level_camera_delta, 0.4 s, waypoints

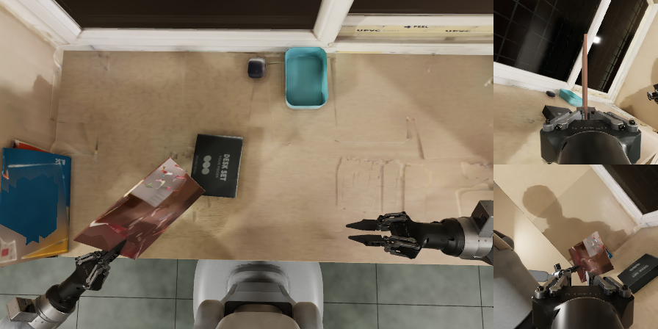R 187 635 -54, -100 0 5, 4 67 74, 25. L -313 732 -87, 73 0 69, 63 -41 -66, 4. Camera 905, -3 99 12, 100 4 0

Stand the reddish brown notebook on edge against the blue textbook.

R500501499500500500501 L382541486509449519496
